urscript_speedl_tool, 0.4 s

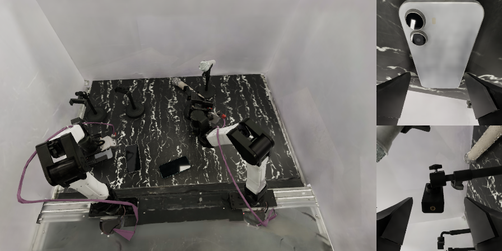R 27 756 624, 8 10 99, -14 99 -8, 85. L -479 911 387, -1 100 3, 41 3 -91, 89. Camera 928, 0 85 53, 100 0 0

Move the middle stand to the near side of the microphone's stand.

speedl(in_tool([0.003, -0.003, 0.004, -0.01, 0.02, 0.03]), a=5) # right
rq_move(118) # right
speedl(in_tool([0.071, 0.001, -0.087, -0.11, 0.14, -0.40]), a=5) # left
rq_move(0) # left
